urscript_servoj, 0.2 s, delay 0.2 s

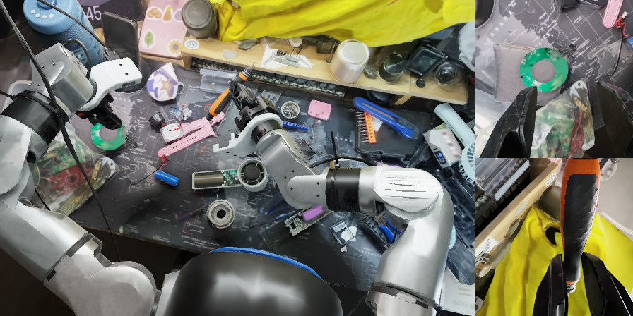R joints -87 -27 101 -10 -30 50 14, 359 90 177, 74 59 -33, -12 59 80, 13. L joints -98 83 -104 13 -42 51 -62, 272 314 127, 2 -5 -100, -67 -74 2, 44. Camera 86 26 737, 26 6 -96, 23 -97 0
servoj([-1.5224, -0.4642, 1.7551, -0.1759, -0.5205, 0.8725, 0.2520]) # right
rq_move(214) # right
servoj([-1.7119, 1.4517, -1.8078, 0.2307, -0.7306, 0.8946, -1.0875]) # left
rq_move(118) # left

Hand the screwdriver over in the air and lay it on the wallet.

rq_move(255) # right
servoj([-1.6631, 1.1556, -1.4456, 0.4935, -1.1069, 0.9446, -1.2547]) # left
